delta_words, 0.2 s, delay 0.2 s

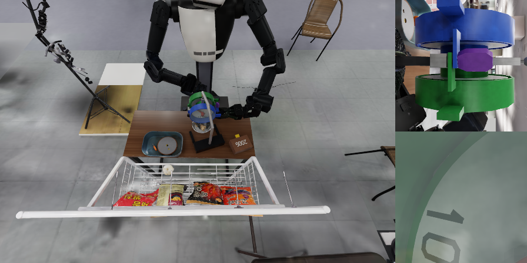R 35 884 481, 2 47 -88, -98 -15 -11, 42. L 99 782 519, -100 5 -7, -6 0 100, 11. Camera 953, 0 89 46, 100 0 0

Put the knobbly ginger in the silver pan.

R left 1 up 8 away 39 tipaway 0 open 1 L right 0 tipaway 0 close 11
